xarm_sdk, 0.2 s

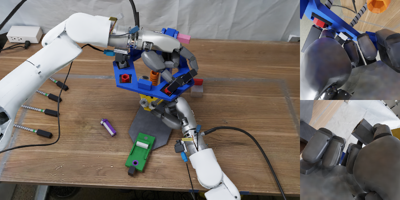R 531 28 164, 27 96 1, -96 27 -1, 32, tips -31 -146 235, -29 -188 237, -7 -141 131, 15 -145 126, 32 -144 124. L 479 -59 330, -51 -50 -70, 66 -75 5, 27, tips -49 142 237, -47 177 237, -18 134 146, 1 139 144, 16 150 121. Camera 2 10 853, 61 3 -79, 5 -100 1
right.set_servo_cartesian([530.5, 28.0, 164.3, -29.4, 89.1, 45.0])
right.set_gripper_position(282)
right.move_thumb(-30.9, -146.0, 234.7)
right.move_index(-28.5, -188.4, 237.0)
right.move_middle(-6.7, -140.7, 131.4)
right.move_ring(15.2, -145.2, 126.4)
right.move_little(31.7, -144.2, 124.2)
left.set_servo_cartesian([479.3, -58.5, 329.7, 176.1, 45.1, 38.9])
left.set_gripper_position(242)
left.move_thumb(-48.5, 142.4, 237.1)
left.move_index(-46.8, 176.6, 237.0)
left.move_middle(-17.5, 134.4, 146.0)
left.move_ring(1.3, 138.5, 143.5)
left.move_little(16.1, 149.6, 121.4)

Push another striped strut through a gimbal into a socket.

right.set_servo_cartesian([530.9, 28.1, 161.5, -21.3, 89.3, 53.1])
right.set_gripper_position(0)
right.move_thumb(-31.2, -145.3, 234.9)
right.move_index(-28.4, -187.9, 236.8)
right.move_little(31.7, -144.1, 124.4)
left.set_servo_cartesian([479.1, -58.7, 331.8, 175.9, 45.3, 38.7])
left.set_gripper_position(263)
left.move_index(-46.6, 176.0, 236.8)
